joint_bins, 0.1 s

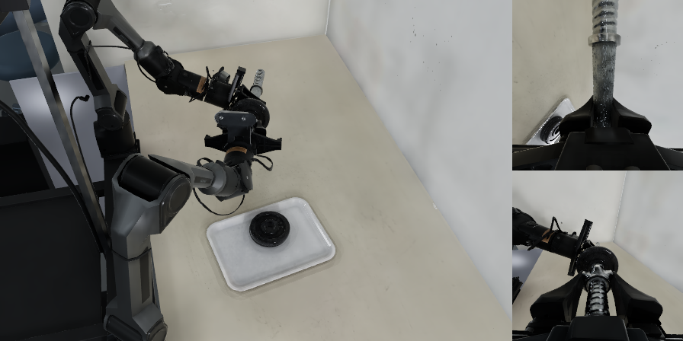R joints 44 103 -52 -40 -42 25, 297 100 220, 36 91 -23, 93 -36 4, 46. L joints -12 81 -20 16 -39 -112, 346 191 190, 88 -36 -32, 37 7 93, 22. Camera 98 -745 994, 17 66 -73, 97 -25 0

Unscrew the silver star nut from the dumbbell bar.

128 128 128 127 129 87 102 128 128 128 128 128 128 0
